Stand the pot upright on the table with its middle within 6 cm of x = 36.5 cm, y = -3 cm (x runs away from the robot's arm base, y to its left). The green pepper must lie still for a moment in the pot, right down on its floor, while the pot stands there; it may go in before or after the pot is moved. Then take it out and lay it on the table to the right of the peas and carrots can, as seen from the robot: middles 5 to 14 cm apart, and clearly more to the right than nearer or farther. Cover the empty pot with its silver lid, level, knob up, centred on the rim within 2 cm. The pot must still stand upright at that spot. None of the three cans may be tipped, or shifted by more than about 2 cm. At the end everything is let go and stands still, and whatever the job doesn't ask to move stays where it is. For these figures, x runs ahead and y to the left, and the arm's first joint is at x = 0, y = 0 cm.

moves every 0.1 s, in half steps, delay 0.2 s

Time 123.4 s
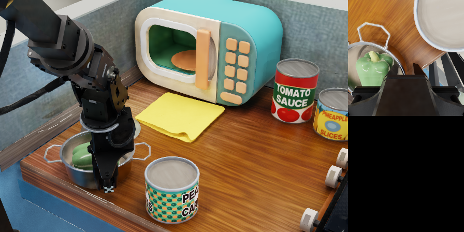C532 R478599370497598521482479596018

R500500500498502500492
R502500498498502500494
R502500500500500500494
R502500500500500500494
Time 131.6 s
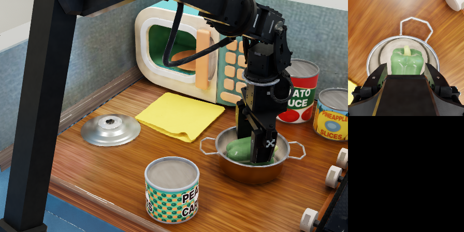C532 R526596382500600502482498598052

R497506496
R498504498
R498504498
R498504498
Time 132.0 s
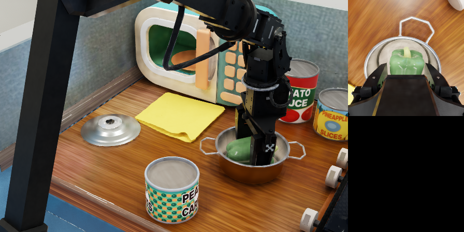C532 R526597382500600502482498598052

hold
hold
hold
hold
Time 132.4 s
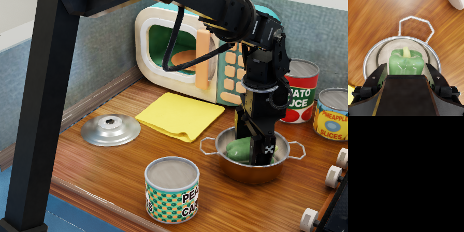C532 R526597381500600502482498598052

R500502500500500500460
R500500500500500500460
R500500500500500500460
R500500500500500500460
R500500500500500500460
